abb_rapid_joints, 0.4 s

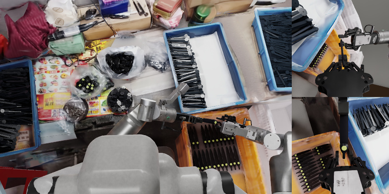R joints -66 50 49 -111 12 -19 58, 250 -373 84, 44 55 -71, 90 -24 37, 27. L joints -12 -10 46 -95 -85 62 34, 256 -278 129, -4 -88 -47, -44 -40 80, 5. Camera 25 -38 1141, 32 -2 -95, -3 -100 1
T_ROB_R: MoveAbsJ [-66.2,50.3,48.8,-110.7,12.1,-19.4,57.6], vmax, fine, tool0;
T_ROB_R: g_MoveTo 26.7;
T_ROB_L: MoveAbsJ [-12.2,-10.4,46.2,-94.9,-84.8,61.5,34.2], vmax, fine, tool0;
T_ROB_L: g_MoveTo 4.5;

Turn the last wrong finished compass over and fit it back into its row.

T_ROB_R: MoveAbsJ [-66.1,50.5,48.6,-110.3,12.1,-19.7,57.5], vmax, fine, tool0;
T_ROB_R: g_MoveTo 14.3;
T_ROB_L: MoveAbsJ [-12.3,-10.3,46.2,-94.9,-84.9,61.5,34.0], vmax, fine, tool0;
T_ROB_L: g_MoveTo 0.0;
